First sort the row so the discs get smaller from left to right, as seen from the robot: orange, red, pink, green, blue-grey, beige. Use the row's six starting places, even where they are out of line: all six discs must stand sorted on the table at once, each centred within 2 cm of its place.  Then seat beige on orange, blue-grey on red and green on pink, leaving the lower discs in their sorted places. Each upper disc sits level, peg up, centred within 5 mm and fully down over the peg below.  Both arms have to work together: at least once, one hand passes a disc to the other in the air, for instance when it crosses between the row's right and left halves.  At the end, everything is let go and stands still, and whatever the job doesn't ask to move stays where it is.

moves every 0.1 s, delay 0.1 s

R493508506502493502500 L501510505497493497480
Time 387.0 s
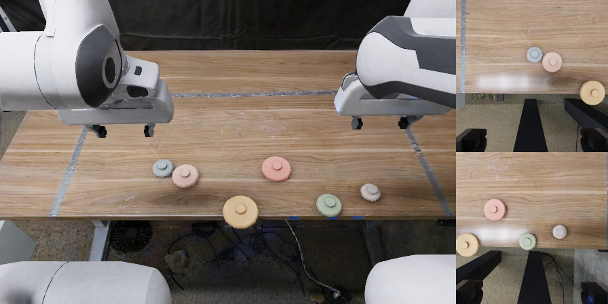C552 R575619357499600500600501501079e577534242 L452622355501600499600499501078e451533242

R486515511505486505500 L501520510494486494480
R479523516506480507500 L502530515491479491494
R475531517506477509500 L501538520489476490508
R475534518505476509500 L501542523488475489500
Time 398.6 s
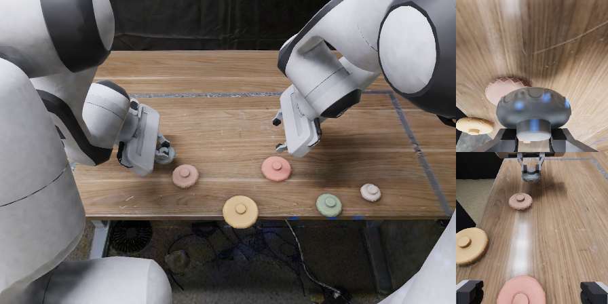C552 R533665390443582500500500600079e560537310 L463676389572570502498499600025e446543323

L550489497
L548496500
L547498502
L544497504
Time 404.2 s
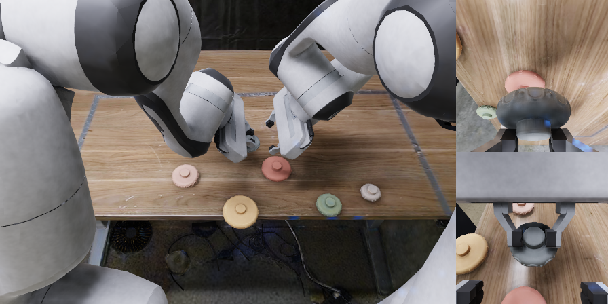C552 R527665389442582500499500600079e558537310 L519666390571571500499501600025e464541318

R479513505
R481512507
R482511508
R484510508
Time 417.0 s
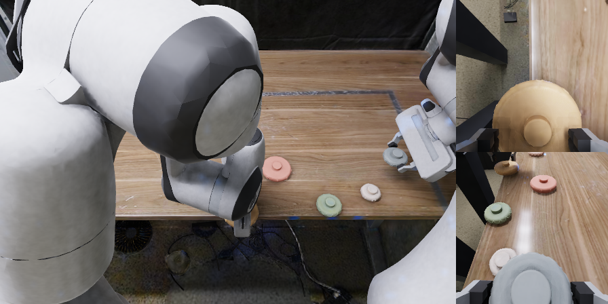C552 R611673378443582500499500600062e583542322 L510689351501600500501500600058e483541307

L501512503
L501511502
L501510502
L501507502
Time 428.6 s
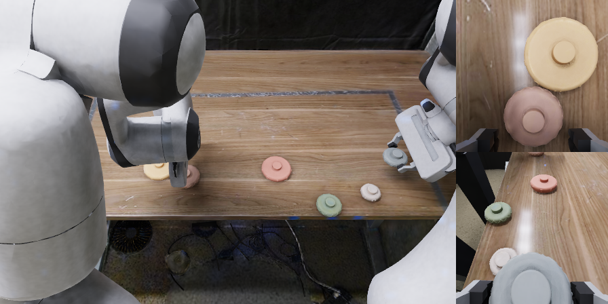C552 R611673378443582500499500600062e583542322 L472683380500600499499501600058e470540315

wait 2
L501507499
L501513499
L501517499
L501515501
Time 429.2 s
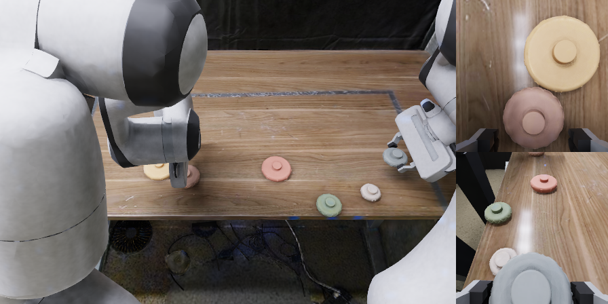C552 R611673378443582500499500600062e583542322 L472685380500600499500501600058e470541316

L501514502
L501512502
L502511502
L502509502
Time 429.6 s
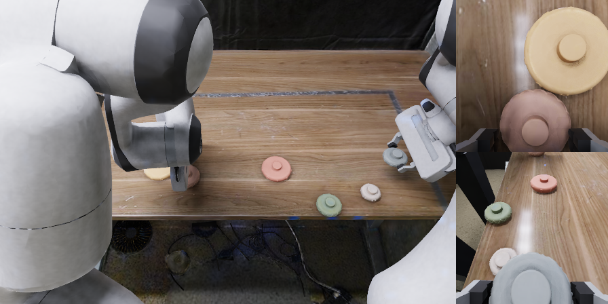C552 R611673378443582500499500600062e583542322 L472689380499600498499502600058e471544320

L501509502
L501510502
L501508502
L501505502
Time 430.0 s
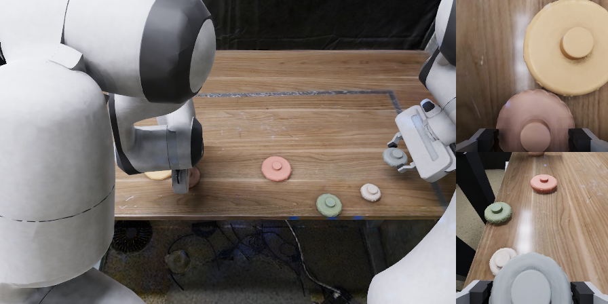C552 R611673378443582500499500600062e583542322 L472692380499600498499502600058e472545321

L501503502
L501501502
hold
hold
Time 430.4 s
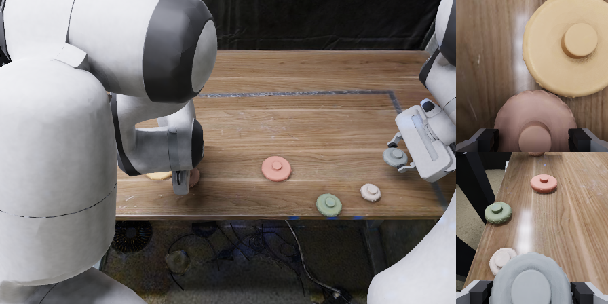C552 R611673378443582500499500600062e583542322 L472692380499600498499502600058e472546322

hold
hold
hold
hold
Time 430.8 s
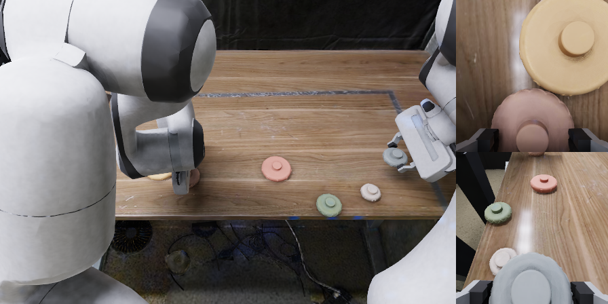C552 R611673378443582500499500600062e583542322 L472692380500600499499501600058e472546323

L500500499501500501460
L500500499500500501460
L500500499500500500460
L500499499500500500474
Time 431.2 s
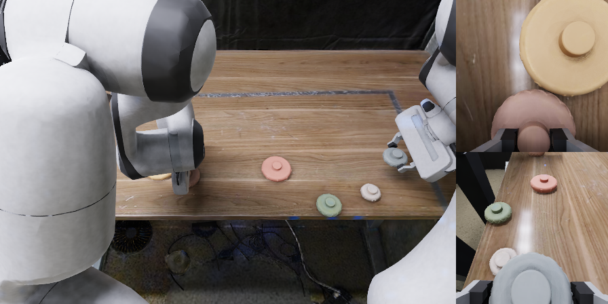C552 R611673378443582500499500600062e583542322 L472693381500600500500500600026e472546323

L500499499500500500474
L500499499500500500474
L500490499
L500480499
L506465496
L511451492
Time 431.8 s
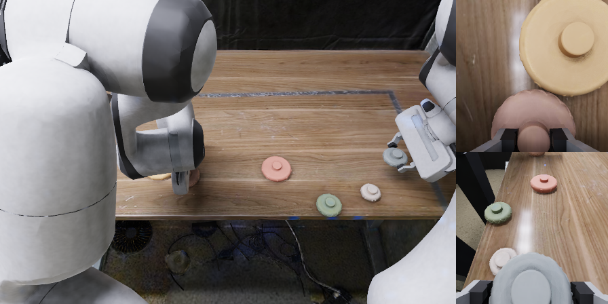C552 R611673378443582500499500600062e583542322 L472691381500600500500500600026e472545320

L524454482
L534462472
L537473466
L537484464
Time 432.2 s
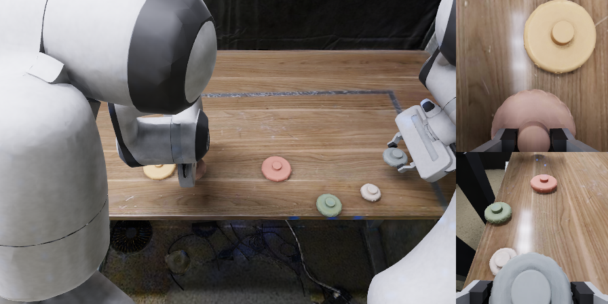C552 R611673378443582500499500600062e583542322 L481682378501600501501499600026e473540312

L536490465
L533492469
L534492470
L536491470
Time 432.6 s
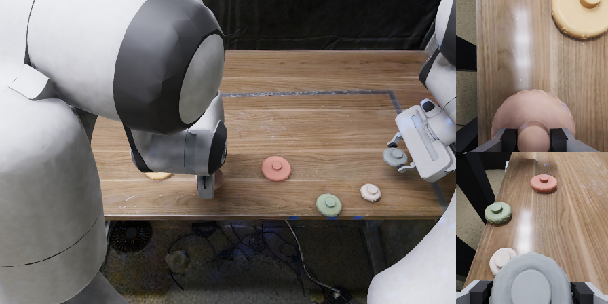C552 R611673378443582500499500600062e583542322 L492681369500600499501501600026e475538307

L535491472
L537494471
L537497471
L534499472
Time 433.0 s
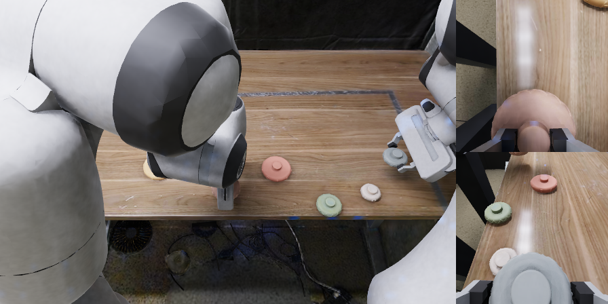C552 R611673378443582500499500600062e583542322 L503682362500600499501501600026e479537304

L525507478
L515514485
L507519491
L503519495500497501490
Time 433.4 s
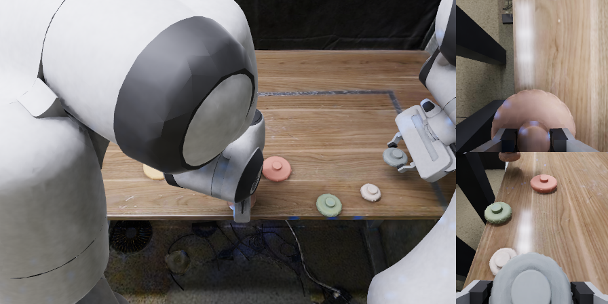C552 R611673378443582500499500600062e583542322 L511684356501600500502500600026e482538303

L500518499500497501490
L500515502
L501513504
L502511505
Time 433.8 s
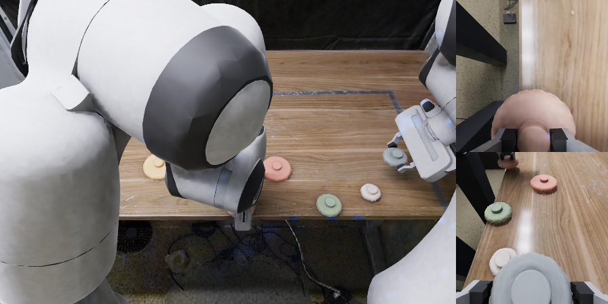C552 R611673378443582500499500600062e583542322 L510689354500600500500500600026e485541305

L503508505
L502508505
L502509504
L502508504
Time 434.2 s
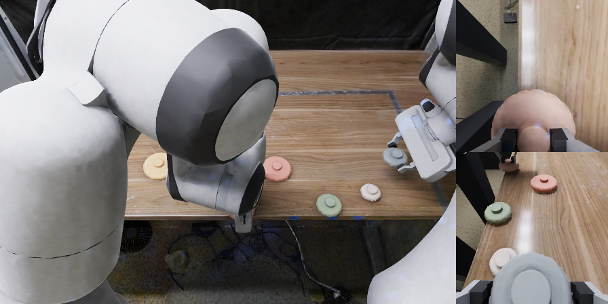C552 R611673378443582500499500600062e583542322 L510691354500600500499500600026e486543307

L502507504
L502504505
L502502505
L502501505
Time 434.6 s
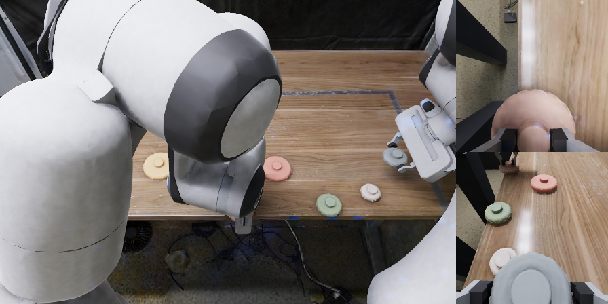C552 R611673378443582500499500600062e583542322 L510692354499600500499500600026e487544309

L502501505
L502501504
L501501502
hold
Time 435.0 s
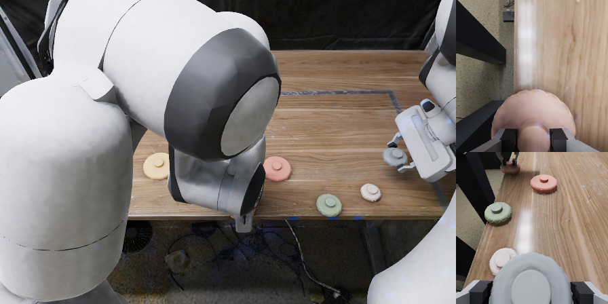C552 R611673378443582500499500600062e583542322 L511693355500600500499500600026e487544309

hold
hold
L501500499500500500518
L500500499500500500518
L501500499500500500518
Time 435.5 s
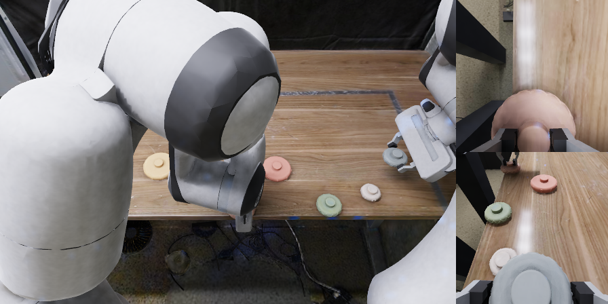C552 R611673378443582500499500600062e583542322 L511693355500600500499500600042e487544309

L500500500
hold
hold
hold
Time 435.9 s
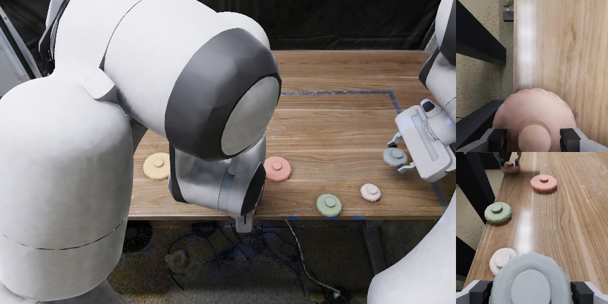C552 R611673378443582500499500600062e583542322 L511693355500600500499500600044e487544309

L499491500500500500514
L499483500500500500514
L499472500500500500508
L500461499
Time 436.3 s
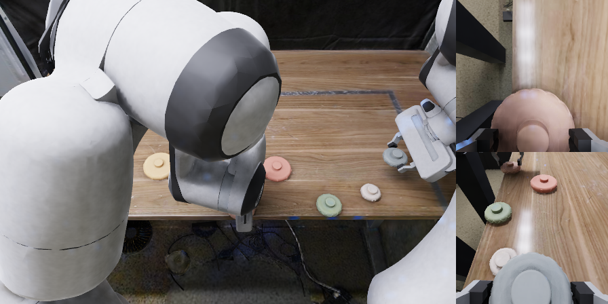C552 R611673378443582500499500600062e583542322 L511692356500600500499500600058e487544309

L510459507
L519462515
L521471516
L525483523
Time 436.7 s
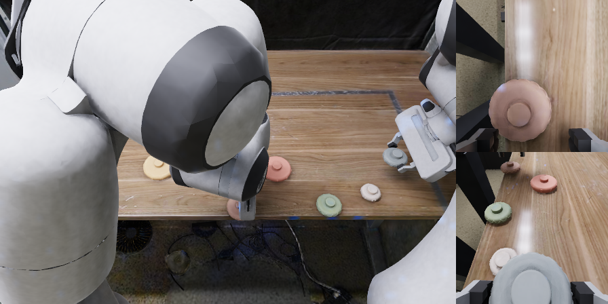C552 R611673378443582500499500600062e583542322 L515683361502600501500499600058e484540304

L526493527
L526499530499499503500
L527505534499499504500
L528509537500499504500
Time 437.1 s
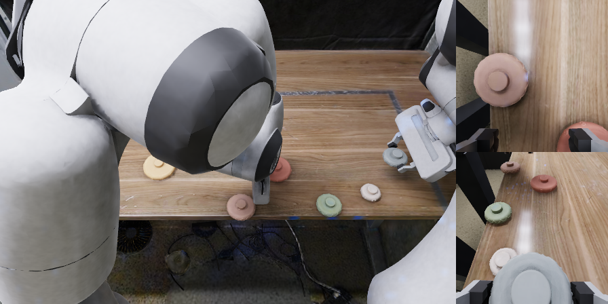C552 R611673378443582500499500600062e583542322 L523680369504600500500500600058e486542305

L526510536500498504500
L518508528500498504500
L515506524499498504500
L511503521499498504500
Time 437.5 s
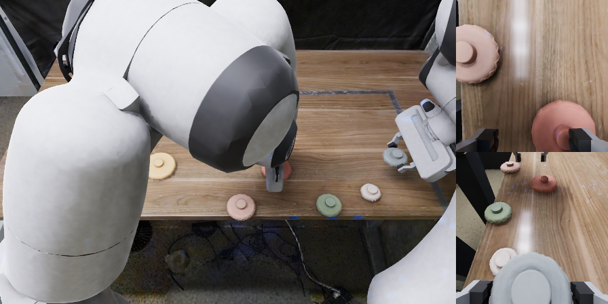C552 R611673378443582500499500600062e583542322 L531683377503600500501500600058e492547309

L510501519500498503500
L508499518500498503500
L506499515500498503500
L504499513500498503500
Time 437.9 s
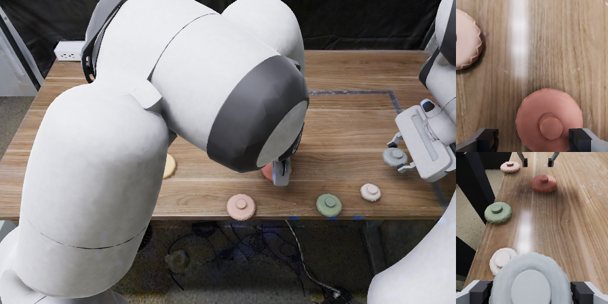C552 R611673378443582500499500600062e583542322 L535684382503600500501500600058e494550311

L504499511500498503500
L503499510500498503500
L503498510499498503500
L503498509499498503500
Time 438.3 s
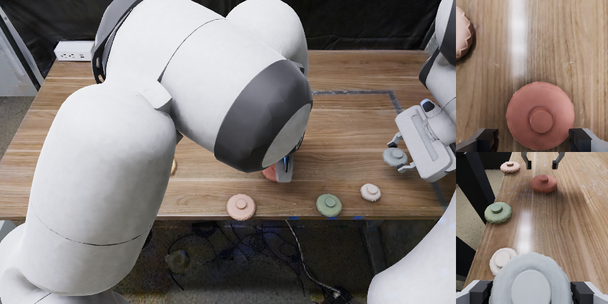C552 R611673378443582500499500600062e583542322 L537684384503600500501500600058e495551313

L501497507500498503500
L499497505500498503500
L498497503500498503500
L497497502500498503500
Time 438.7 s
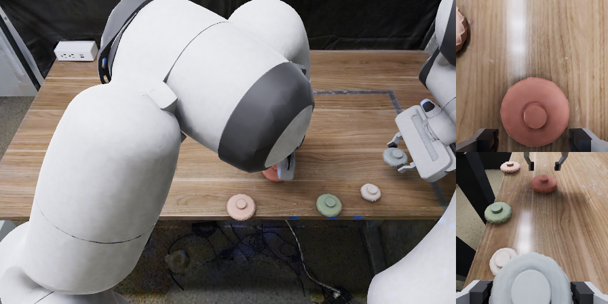C552 R611673378443582500499500600062e583542322 L538684385503600500501500600058e496552313

L497497502500498503500
L497496502500498503500
L498496502500498503500
L498497502
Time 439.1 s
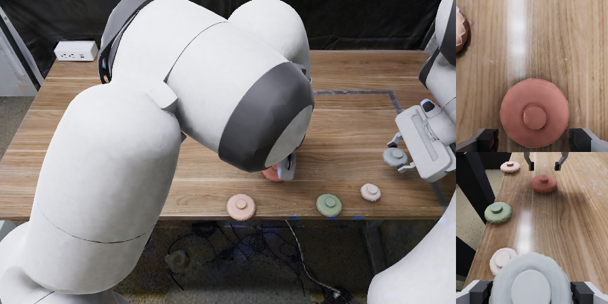C552 R611673378443582500499500600062e583542322 L538684386501600500500500600058e496552313

L498497501
L498498500
hold
hold
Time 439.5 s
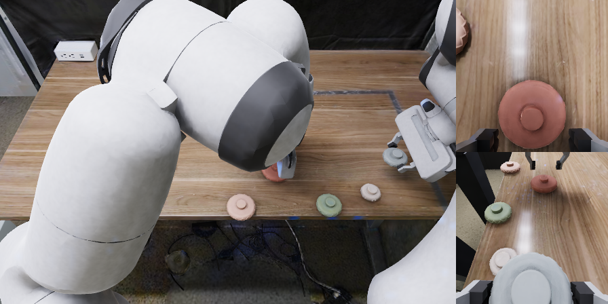C552 R611673378443582500499500600062e583542322 L537684386500600500499500600058e496552313

L500499498
L500499498
L500499498
L500499498
L500499498
L500499498
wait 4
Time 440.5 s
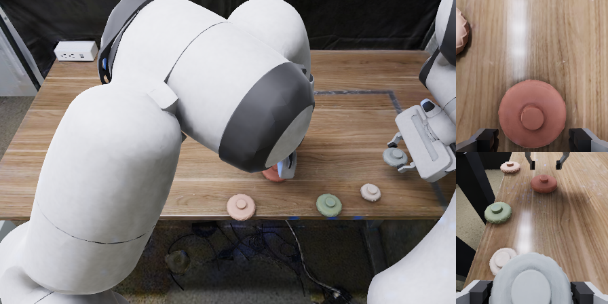C552 R611673378443582500499500600062e583542322 L537684386499600500499500600058e496552313

hold
L499506499
L499512499
L500516500
L501516501
L502517503
L503518504
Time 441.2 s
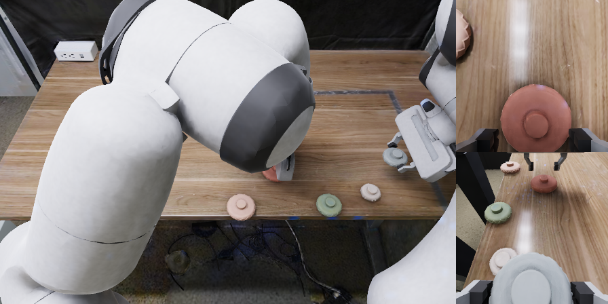C552 R611673378443582500499500600062e583542322 L536686385498600499499501600058e496553314

L504519504
L505518504
L505519505
L505519505
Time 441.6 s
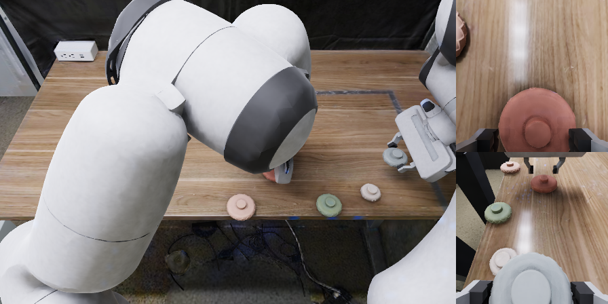C552 R611673378443582500499500600062e583542322 L536688385498600499499501600058e497554314

L506517506
L506514506
L507512506500500497500
L507510507500500497500
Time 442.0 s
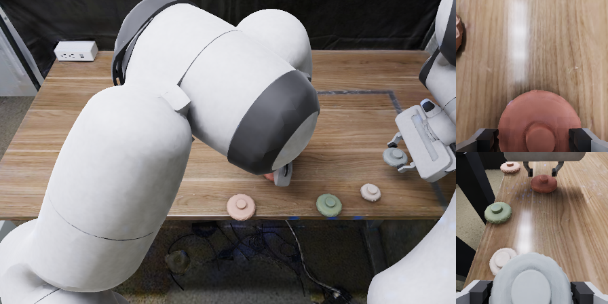C552 R611673378443582500499500600062e583542322 L535690384497600500499500600058e498555315

L507509507500500497500
L507509507500500497500
L506509507
L504508506
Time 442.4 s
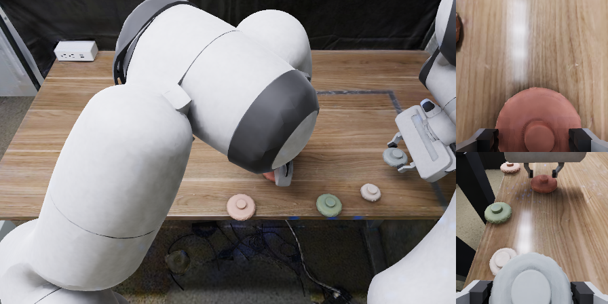C552 R611673378443582500499500600062e583542322 L536691385498600500499500600058e498556316

L502505504
L501502502
hold
L500498499
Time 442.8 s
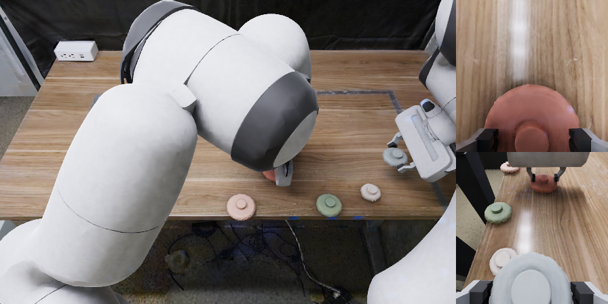C552 R611673378443582500499500600062e583542322 L537693387500600499499501600058e499558317

L500498499
L499498498
L499498498
L499498498
L499498498
L499498498
L499498498
L499498498
L499498498
L499498498
L499498498
L499498498
L499498498
L500498498
L500497499
L500497499
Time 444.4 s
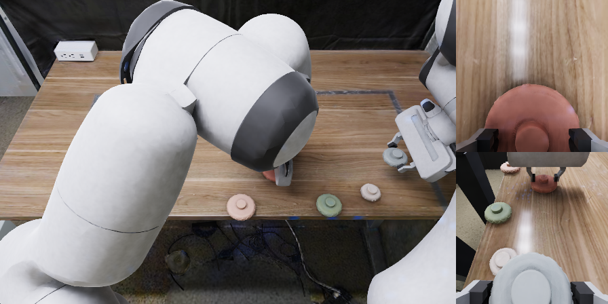C552 R611673378443582500499500600062e583542322 L537693386500600499499501600058e499558317

L500497499500500500460
L500498499500500500460
L500499500500500500460
L499498499500500500475
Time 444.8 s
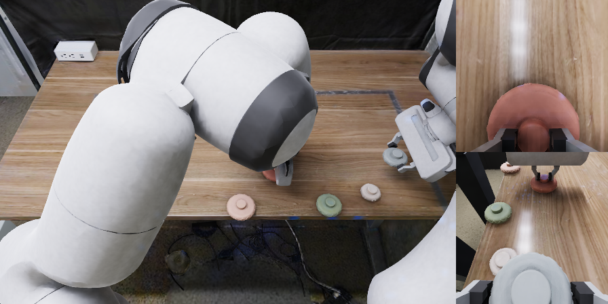C552 R611673378443582500499500600062e583542322 L537692386500600499499501600026e498557317

L499499500500500500475
L500499500501500500475
L500489501
L500478501
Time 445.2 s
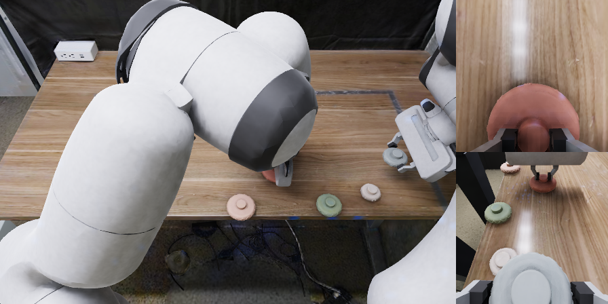C552 R611673378443582500499500600062e583542322 L537692385500600499499501600026e498556316

L491464500
L481454499
L466461496
L454472494
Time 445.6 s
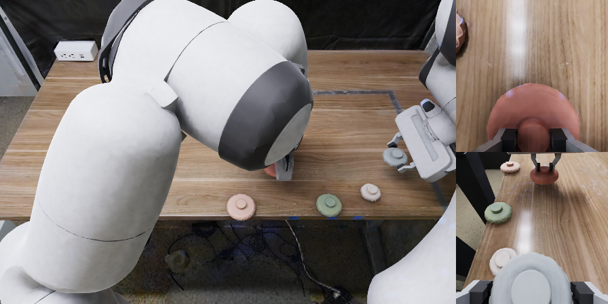C552 R611673378443582500499500600062e583542322 L535682386502600501499499600026e494551313

L448485492
L445494492499501503490
L446498494
L448499496
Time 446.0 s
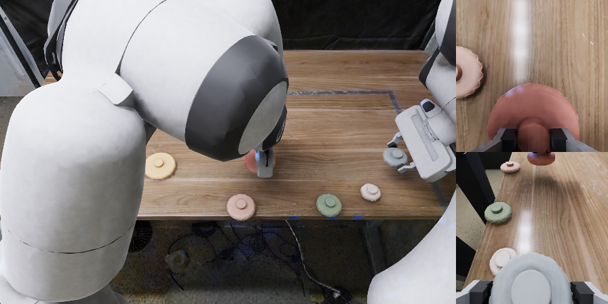C552 R611673378443582500499500600062e583542322 L522679383501600499498501600026e488545310

L449498497
L449497498
L450496498
L449495498
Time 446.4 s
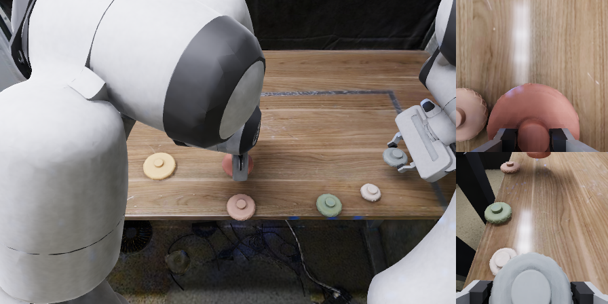C552 R611673378443582500499500600062e583542322 L505680381500600499498501600026e481542310

L449495497
L450495497
L450496497
L451498497
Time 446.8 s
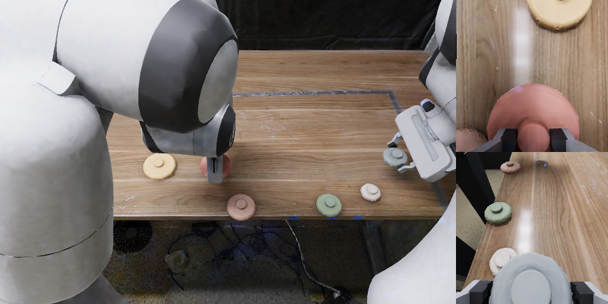C552 R611673378443582500499500600062e583542322 L492680380500600499498501600026e476540310

L452499498
L467499500
L477507501
L486514503
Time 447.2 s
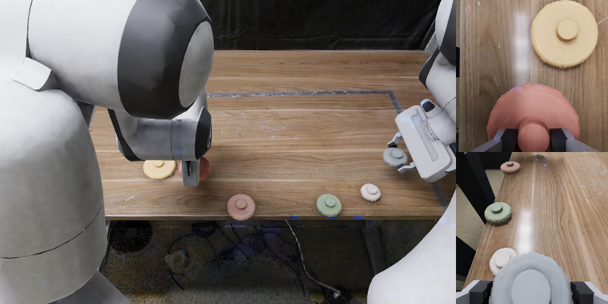C552 R611673378443582500499500600062e583542322 L479680378499600499499501600026e472539311

L490520503
L493521504
L494523506
L496523508
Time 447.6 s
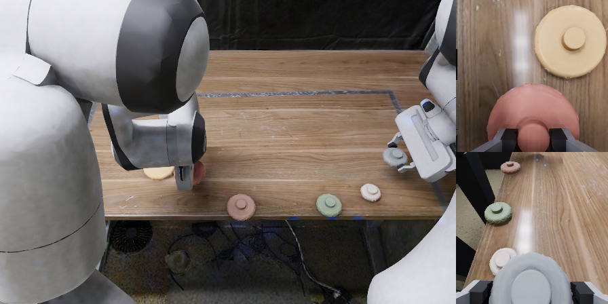C552 R611673378443582500499500600062e583542322 L476683377501600500499500600026e471539313

L498522509
L500520510
L500517512
L500517513
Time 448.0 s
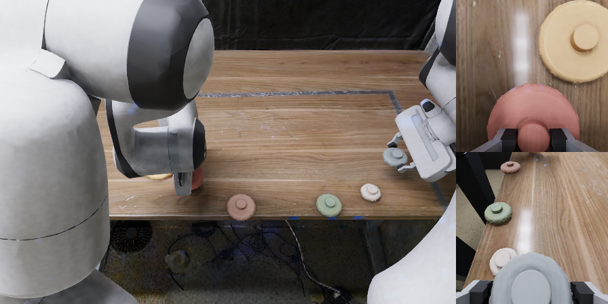C552 R611673378443582500499500600062e583542322 L475687376500600500499500600026e472541316

L500517514
L500517514
L500515513
L500513513
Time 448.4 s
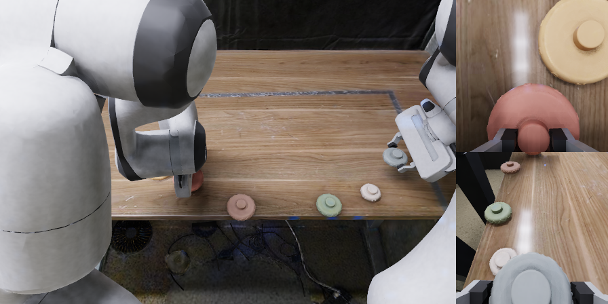C552 R611673378443582500499500600062e583542322 L474689376500600500499500600026e472543318

L501511513
L501509513
L501509512
L501509512
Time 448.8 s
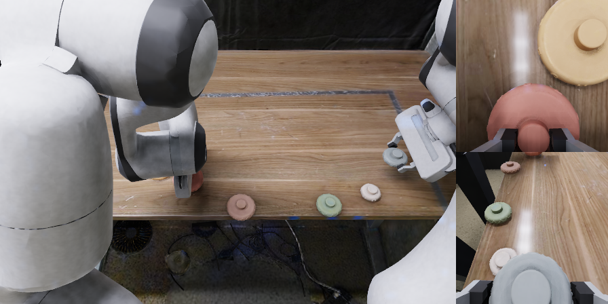C552 R611673378443582500499500600062e583542322 L474690377500600500499500600026e472544319

L501509511
L500507508
L500505504
hold
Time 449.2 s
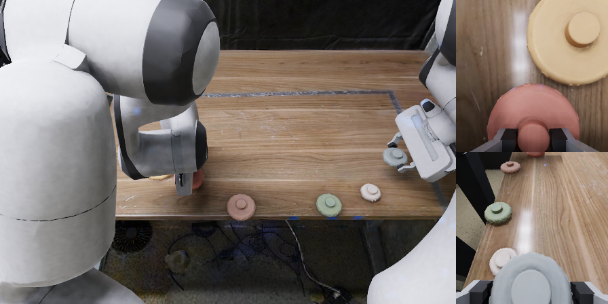C552 R611673378443582500499500600062e583542322 L474692379500600500499500600026e473545321

hold
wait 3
L500500500500500500519
L500500500500500500519
L500500500500500500518
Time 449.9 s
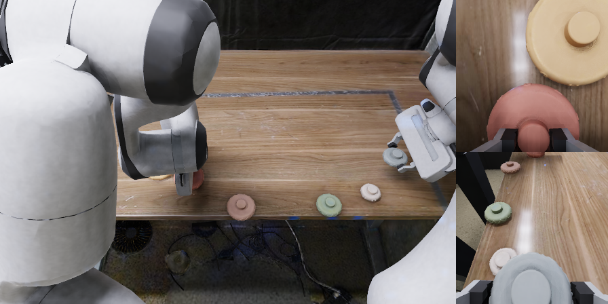C552 R611673378443582500499500600062e583542322 L474692380500600500499500600042e473546322

hold
hold
L500498498
L500498498
